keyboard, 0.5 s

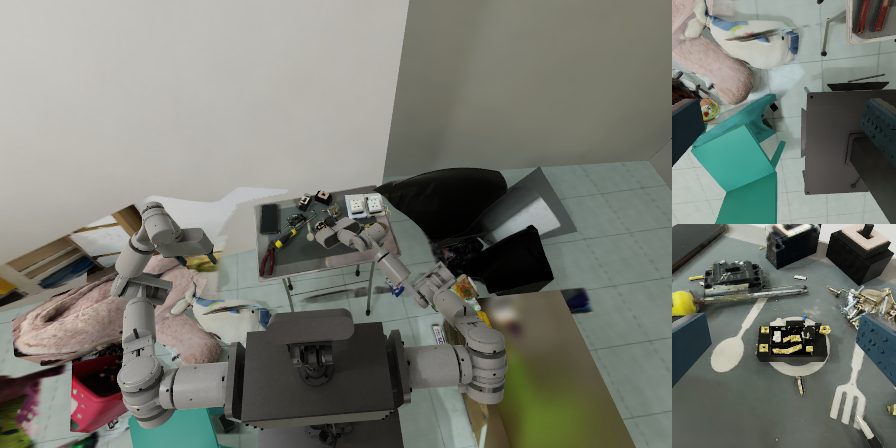R -70 1254 814, -44 61 66, 84 0 55, 88. L -480 1062 543, 3 100 4, 100 -4 5, 94. Camera 1338, -1 84 55, 100 1 0

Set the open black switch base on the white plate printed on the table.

R> d4 r7 s5
